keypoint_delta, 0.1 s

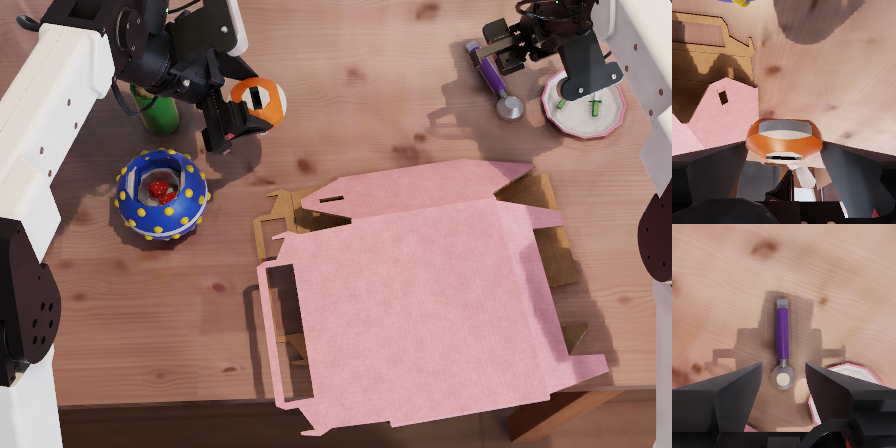R 214 789 556, -14 94 31, 91 0 41, 39. L -86 740 455, 61 78 16, -28 2 96, 64. Camera 885, 0 92 39, 100 0 0

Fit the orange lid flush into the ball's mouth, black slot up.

R500500500496500498504500502 L468502485514498479497498497
